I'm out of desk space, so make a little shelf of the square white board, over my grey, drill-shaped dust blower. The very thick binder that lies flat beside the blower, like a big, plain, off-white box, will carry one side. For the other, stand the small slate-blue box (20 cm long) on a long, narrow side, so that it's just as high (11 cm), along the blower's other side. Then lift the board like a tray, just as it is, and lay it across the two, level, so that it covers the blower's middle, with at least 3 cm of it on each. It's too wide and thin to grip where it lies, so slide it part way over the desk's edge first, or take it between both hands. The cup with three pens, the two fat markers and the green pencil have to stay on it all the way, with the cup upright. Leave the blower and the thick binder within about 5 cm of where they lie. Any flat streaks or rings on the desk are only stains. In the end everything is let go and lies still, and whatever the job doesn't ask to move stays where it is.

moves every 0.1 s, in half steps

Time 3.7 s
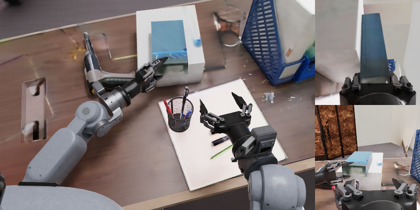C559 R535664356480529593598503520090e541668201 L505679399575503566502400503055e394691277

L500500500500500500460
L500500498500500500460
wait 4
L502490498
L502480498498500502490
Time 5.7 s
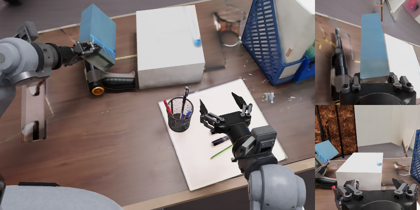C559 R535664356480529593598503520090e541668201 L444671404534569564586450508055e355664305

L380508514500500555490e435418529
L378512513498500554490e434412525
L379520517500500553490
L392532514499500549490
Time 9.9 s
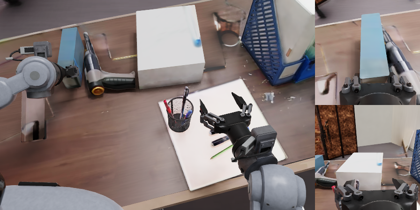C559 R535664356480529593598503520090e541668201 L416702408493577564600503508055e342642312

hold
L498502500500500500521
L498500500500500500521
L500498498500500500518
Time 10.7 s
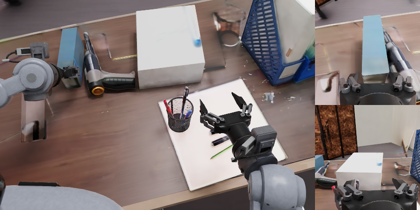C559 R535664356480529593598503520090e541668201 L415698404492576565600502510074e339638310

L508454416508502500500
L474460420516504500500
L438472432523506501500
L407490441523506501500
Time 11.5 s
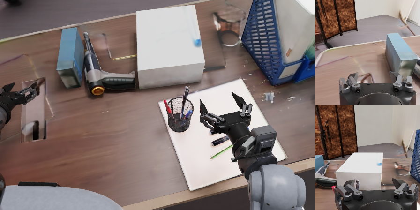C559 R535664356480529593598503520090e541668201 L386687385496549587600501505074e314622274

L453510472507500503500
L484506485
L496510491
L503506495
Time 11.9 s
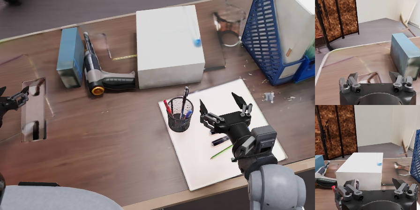C559 R535664356480529593598503520090e541668201 L382687383495547588600501505074e312618269

L503504495
L503504495
L503504495
L501506496
L501506496
L501506496
L501506496
L501506496
L502504498
hold
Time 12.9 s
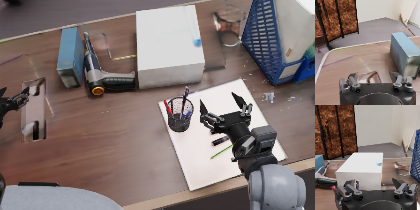C559 R535664356480529593598503520090e543668201 L382687382495547588600501505074e312618269

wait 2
R500504510500492500494
R498510519498484500494
R503526542492468500482e618440554
R501536559487452499485e657410590
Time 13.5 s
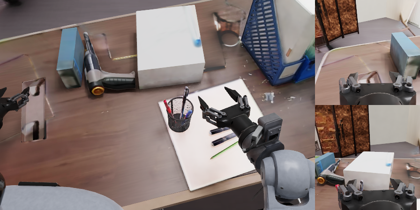C559 R532666362462532587592504539077e557660210 L382688382495547588600501505074e312618269

R513556569479450497479
R514562571475452497486
R516568572469454490484e612362672
R518574572466456487490e562416687
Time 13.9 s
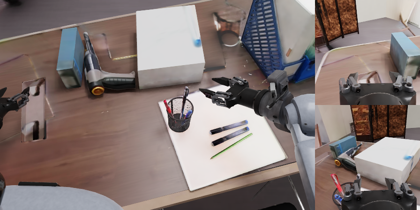C559 R531677375436546561572511568056e581641240 L382688382495547588600501505074e312618269

R522582569463458480489e505496698
R515590579457456475493e470526722
R507594589456458467494e449510739
R504600591454460459500e428484746
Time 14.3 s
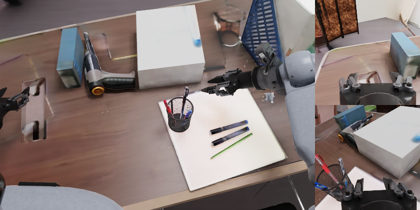C559 R533696385433569528555520581047e578642273 L382688382495547588600501504074e312618269

R503594577461470455500e427464705
R507580560472484459500e436450645
R512560528483494471500
R508542510490498482500
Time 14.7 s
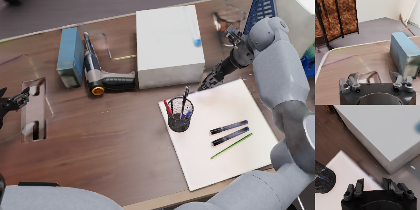C559 R533711394450586507550521584046e567636301 L382688382495547588600501504074e312618269

R507518505496500491500
R501506504e498488509
Re501488504
R506500499
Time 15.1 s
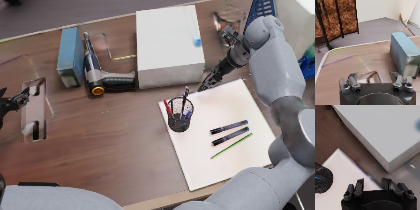C559 R533712395453588506550521584046e566635303 L382688382495547588600501504074e312618269

R506500499
hold
hold
hold
R500508500
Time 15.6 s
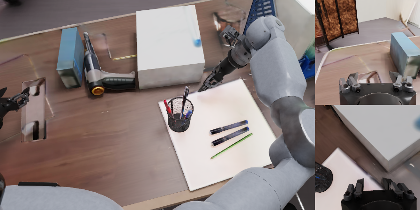C559 R534712395453588507551521584046e566634303 L382688382495547588600501504074e312618269

R500516500
R501522496
R500522492e502490502
R501514487e509482496
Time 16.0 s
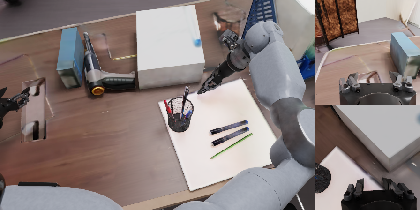C559 R534716394452588507551521584046e567634302 L382688382495547588600501504074e312618269

R512506481
R513500475
R513502466
R517504457
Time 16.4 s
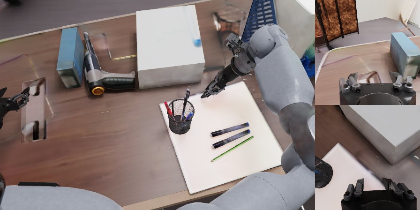C559 R536715389453588507551520584046e571632297 L382688382495547588600501504074e312618269

R521506454e529476467
R522508452e529472467
R526508449
R524508450
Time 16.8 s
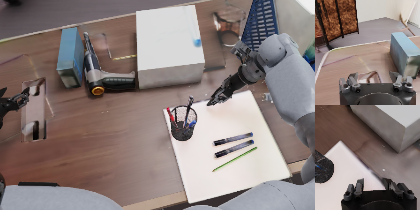C559 R541715381453588508551520584046e577628290 L382688382495547588600501504074e312618269

R522508450
R522508450
R520506451e519478467
R517506457e516478472
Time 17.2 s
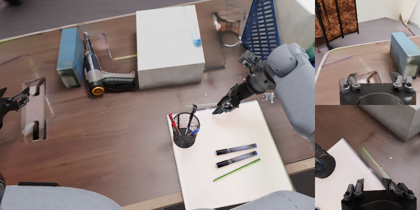C559 R545715372452588508551520584046e581625282 L382688382495547588600501504074e312618269

R518508459
R509502475
R503498485
R499480496504506509500
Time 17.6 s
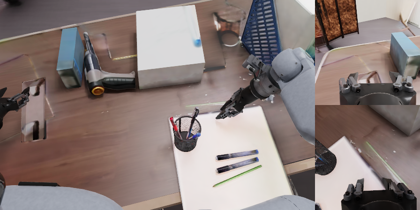C559 R546714369451587508551521583046e583623277 L382688382495547588600501504074e312618269

R498462500510512516500
R505460505520524526500
R499464506528532535500
R507474496526534535495
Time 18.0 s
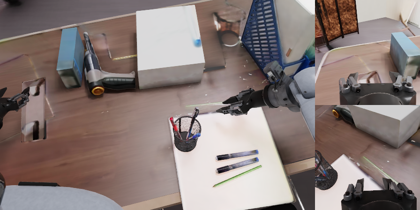C559 R546706371438572532562520576045e587620265 L382688382495547588600501504074e312618269

R501474496526532533494
R499484494517522523495
R498492490509512514500
R495496497506506507500
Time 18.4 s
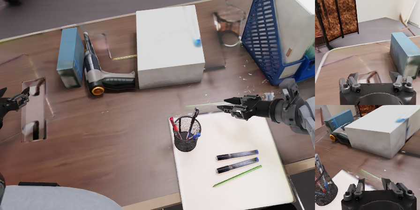C559 R546702371434556550570521568040e588617255 L382688382495547588600501504074e312618269

R499504496
hold
hold
hold
Re498522492
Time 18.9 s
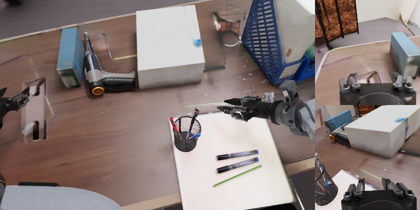C559 R546702371435557550570521568040e588618254 L382688382495547588600501504074e312618269

Re496546480
Re490562475
R500496502e488568474
R502494502e485568477
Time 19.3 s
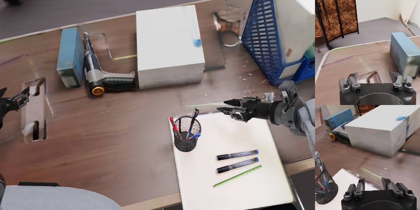C559 R546703371434557550570521568040e587628250 L382688382495547588600501504074e312618269

R503494503e482568482
R501494504e486546491
R501494504
hold
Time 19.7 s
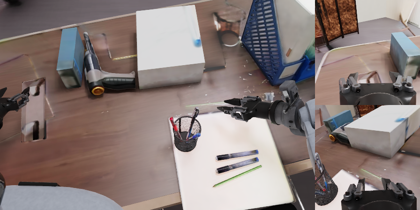C559 R546702371434556550570521568040e584636248 L382688382495547588600501504074e312618269

hold
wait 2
R500502502506500501500
R500502502514502499500
R498504502527506494500
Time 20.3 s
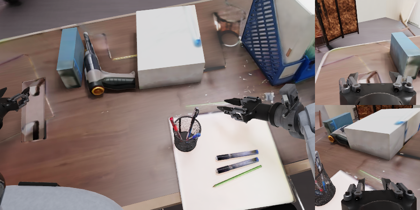C559 R546702372436552556571514569040e584636245 L382688382495547588600501504074e312618269

R498502500539506489500
R496500491542508485500
R497498486541512481500
R493492477538512477500
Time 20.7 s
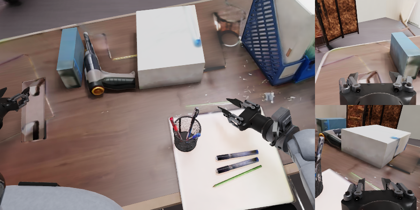C559 R548701373448539576577483562040e584632234 L382688382495547588600501504074e312618269

R492490473538512475500
R491486461535512472495
R493482452532514470495
R494474438529514467494
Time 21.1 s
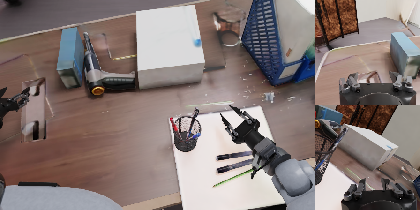C559 R549698365464529589574451546036e579631217 L382688382495547588600501504074e312618269

R498470427527516465500
R501470405525514464500
R502470391522512462500
R509478383517510467500
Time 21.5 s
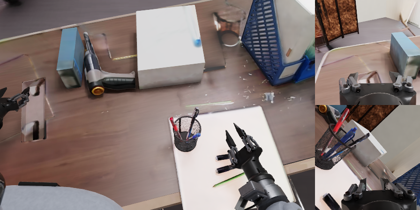C559 R550692345480520596559425528034e563631193 L382688382495547588600501504074e312618269

R509482383514508470500
R515494382512506471500
R514500380512502473500
R521514381513500475500
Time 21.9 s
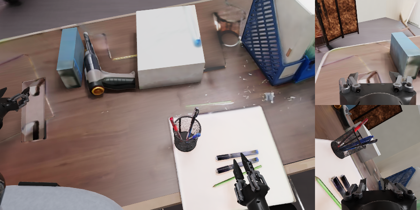C559 R552689320485513598541411518034e544625175 L382688382495547588600501504074e312618269

R525524382511500475500
R527540383511500475500e458482477
R526546386514496472500e486488491
R520572395512492473500
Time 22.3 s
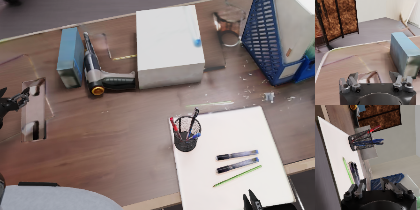C559 R556695297483505598521403508034e535624171 L382688382495547588600501504074e312618269

R523584409515492474500
R516584445514490479500e544552533
R516584472508492482500e561548544
R502560491504490489500
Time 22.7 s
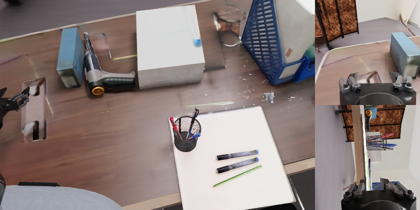C559 R558710287476499597505400500034e540634176 L382688382495547588600501504074e312618269

R502540498503496493500
R502516502
R500506502e512502508
Re511496506
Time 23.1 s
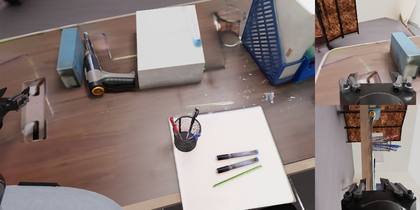C559 R558713287475498597503400499034e542637178 L382688382495547588600501504074e312618269

hold
hold
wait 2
R497500513500498502500
R492500526500494502500
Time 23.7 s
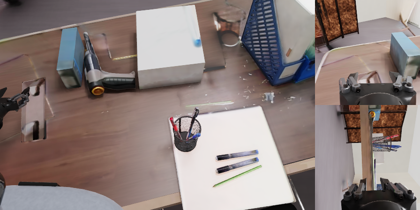C559 R558714288474498597503400499034e543637179 L382688382495547588600501504074e312618269

R485498551500492500491
R478498566502490500491
R476492569504494501491e532512526
R477496564502498502495e528508523
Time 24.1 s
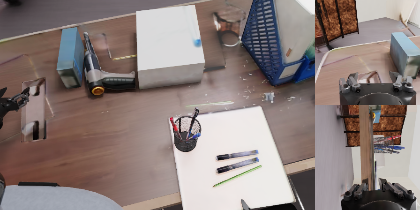C559 R554714300470498595503400499024e547640183 L382688382495547588600501504074e312618269

R477498544
R485496532
R493498516500500500478
R497496507500500500478
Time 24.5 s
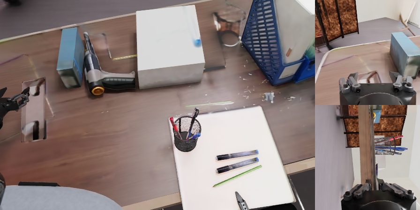C559 R552714305470498595504400499009e549641184 L382688382495547588600501504074e312618269

R498498502500500500488
R498498502500498500495
R498498502500498500495
R498498502500500500495
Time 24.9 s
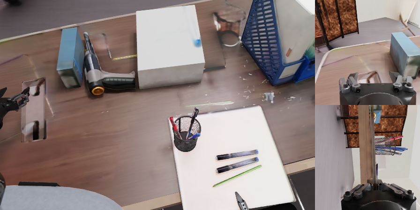C559 R552714305469498595503400499006e549641184 L382688382495547588600501504074e312618269

hold
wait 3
R500492500
R500486500
R500458516
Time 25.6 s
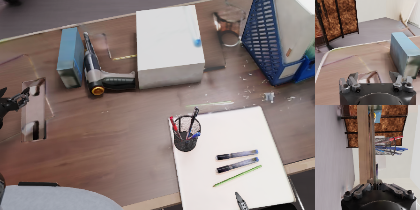C559 R552712306470499595503400501005e549639183 L382688382495547588600501504074e312618269

R499432533
R497408550
R493400559e529450502
R491398561506498501496e530450506
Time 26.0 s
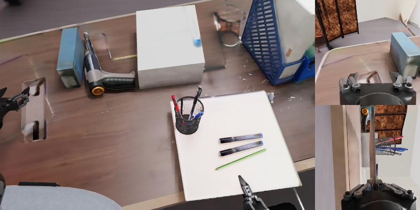C559 R552697315471500596504400501005e552631182 L382688382495547588600501504074e312618269

R489400560
R479404564
R471408570
R443426576
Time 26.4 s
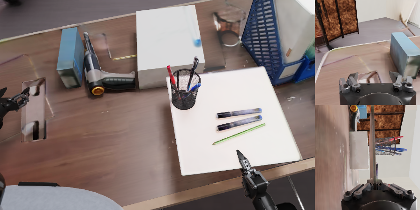C559 R548681328471500596504400501005e555626184 L382688382495547588600501504074e312618269

R425444578
R406462576
R400474576504500501496
R395482572
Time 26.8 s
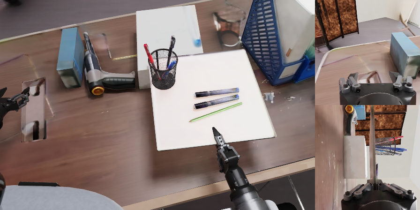C559 R532678343472500596503400501005e559635190 L382688382495547588600501504074e312618269

R395480572
R397478572
R397480572
R395480572504500501496
